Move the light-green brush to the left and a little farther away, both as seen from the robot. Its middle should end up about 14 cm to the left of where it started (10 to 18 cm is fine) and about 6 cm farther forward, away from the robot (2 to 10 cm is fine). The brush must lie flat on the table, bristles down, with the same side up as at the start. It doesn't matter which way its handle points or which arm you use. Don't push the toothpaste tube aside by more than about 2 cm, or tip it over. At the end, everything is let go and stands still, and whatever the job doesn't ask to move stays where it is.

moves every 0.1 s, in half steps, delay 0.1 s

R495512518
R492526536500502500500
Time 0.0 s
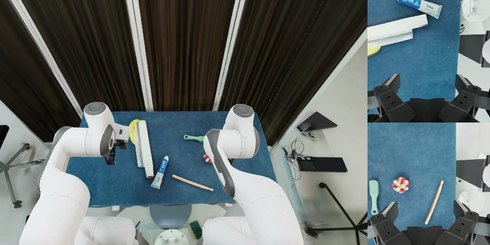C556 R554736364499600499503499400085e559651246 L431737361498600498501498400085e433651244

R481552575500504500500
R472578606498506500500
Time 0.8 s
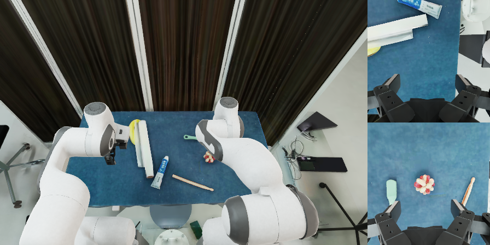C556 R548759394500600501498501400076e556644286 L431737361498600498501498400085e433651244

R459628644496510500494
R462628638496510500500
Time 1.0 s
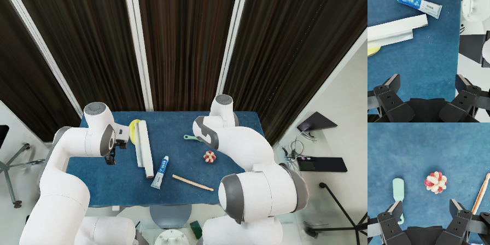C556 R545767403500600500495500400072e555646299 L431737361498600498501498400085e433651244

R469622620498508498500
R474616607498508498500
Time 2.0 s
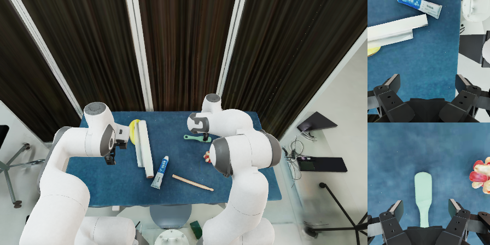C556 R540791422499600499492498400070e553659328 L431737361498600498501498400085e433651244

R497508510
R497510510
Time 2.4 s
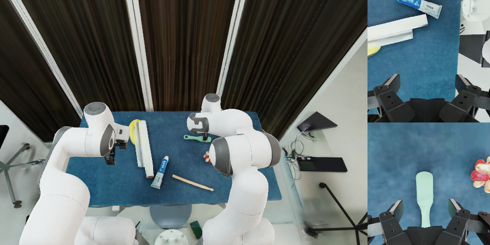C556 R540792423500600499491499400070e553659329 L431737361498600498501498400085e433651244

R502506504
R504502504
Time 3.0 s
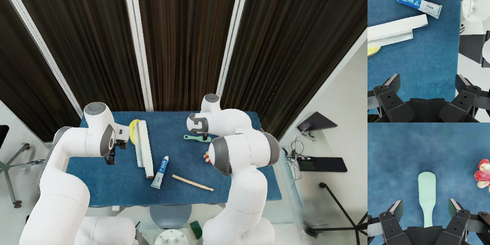C556 R540793424500600500491500400070e553660330 L431737361498600498501498400085e433651244

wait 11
R500520496
R502542494
R502562494
R502576496
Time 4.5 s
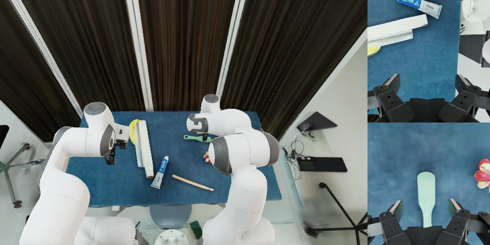C556 R540795423500600499491499400070e553661331 L431737361498600498501498400085e433651244

R502572500
R500562502
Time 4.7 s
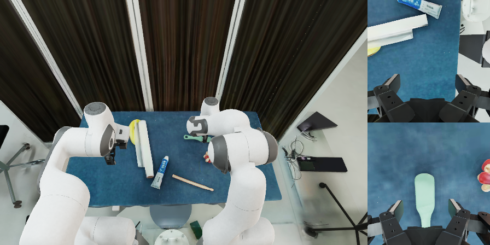C556 R540801422500600499491499400070e553663334 L431737361498600498501498400085e433651244

R500544506
R500528508
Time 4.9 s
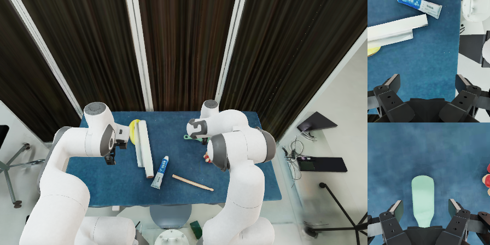C556 R540805422500600498491498400070e553665335 L431737361498600498501498400085e433651244

R499516510
R499510510
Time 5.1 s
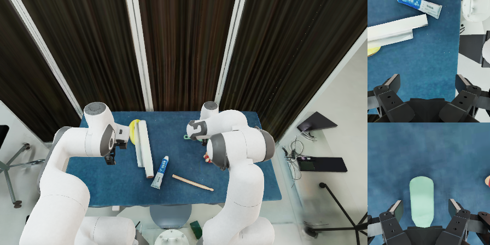C556 R540806422500600498491498400070e553666336 L431737361498600498501498400085e433651244

R499508510
R499508510
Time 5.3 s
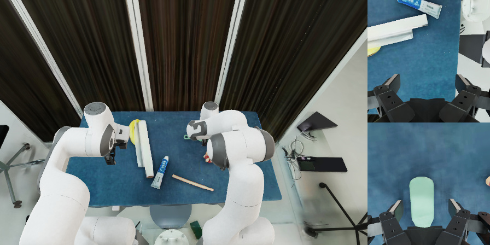C556 R540806422500600498491499400070e553666336 L431737361498600498501498400085e433651244

R499508510502500500460
R499508510502500500460
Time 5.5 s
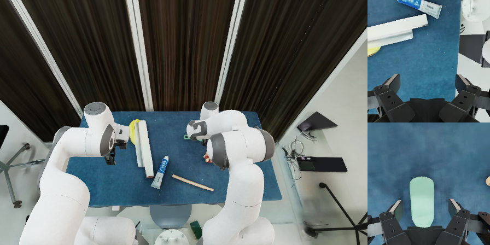C556 R540806422500600499491499400066e553666336 L431737361498600498501498400085e433651244

R500506508502500500460
R500506508500500500460
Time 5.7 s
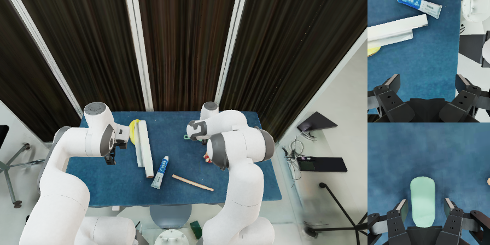C556 R540807422500600499491499400046e552666337 L431737361498600498501498400085e433651244

R498502504500500500460
R498500504500500500463
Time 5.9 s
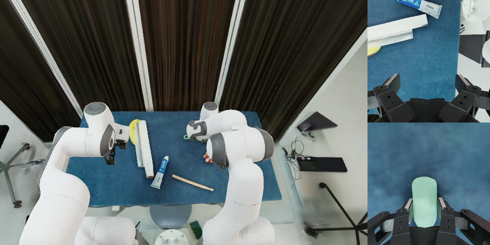C556 R540807423500600499491499400033e552667337 L431737361498600498501498400085e433651244

R498500500500500500467
R500500498500500500467
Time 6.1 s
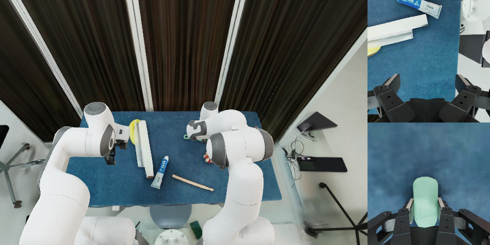C556 R540807423500600500491500400033e552667337 L431737361498600498501498400085e433651244

R500500498500500500467
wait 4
R500490498
R500478498
R494462500
R488444503
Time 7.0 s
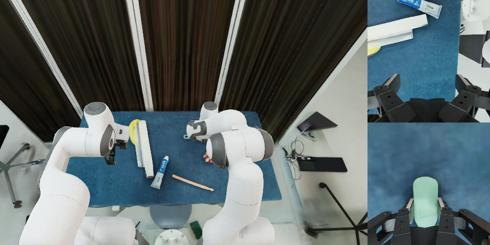C556 R540807423500600500491500400033e552667337 L431737361498600498501498400085e433651244

R480440503
R476442501
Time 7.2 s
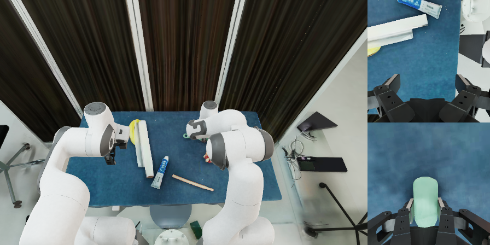C556 R539804425500600501492501400033e552666336 L431737361498600498501498400085e433651244

R482456495
R488470491
